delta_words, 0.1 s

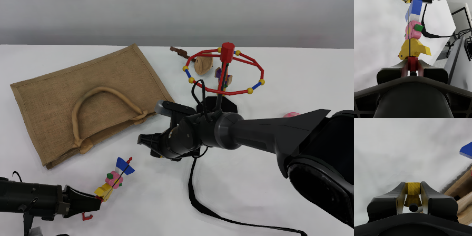R -57 648 321, -40 88 24, -91 -42 4, 23. L -195 623 185, 85 52 7, 49 -74 -46, 17. Camera 698, -2 84 54, 100 2 0

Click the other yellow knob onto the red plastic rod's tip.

R left 9 up 11 near 7 tipnear 10 cw 5 tipleft 6 close 23 L right 0 tipaway 0 close 17
